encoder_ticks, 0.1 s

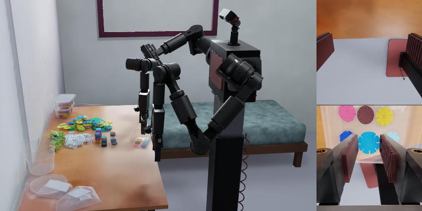R joints -16 93 50 -57 50 103 81, 408 37 78, 3 0 -100, -26 -97 -1, 28. L joints 50 71 -95 -114 -48 141 -50, 383 458 146, 4 -1 -100, 0 -100 1, 86. Camera 514 1776 855, -10 -93 -34, -99 11 0
1862,3102,2618,1400,2613,3215,2965,28,2614,2860,964,754,1503,3655,1483,86

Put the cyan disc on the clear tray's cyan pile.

1858,3104,2615,1399,2611,3211,2970,27,2614,2860,964,754,1503,3655,1483,86
